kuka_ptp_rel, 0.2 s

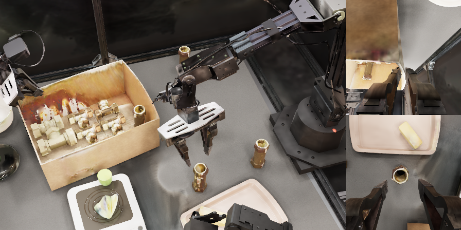R joints -1 4 20 13 71 68, -38 -126 124, -25 -6 -97, -26 97 1, 46. L joints 61 -6 43 122 -36 -86, 271 194 122, 14 -67 -73, 98 19 0, 6. Camera -609 108 1022, 61 -19 -77, -29 -96 0

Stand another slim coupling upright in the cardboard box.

R: PTP_REL {A1 0.21, A2 -0.11, A3 0.17, A4 0.01, A5 -0.14, A6 0.16}
R: GRIP(46.3)
L: PTP_REL {A1 -0.03, A2 -0.03, A3 0.21, A4 -0.21, A5 0.12, A6 0.24}
L: GRIP(0.0)
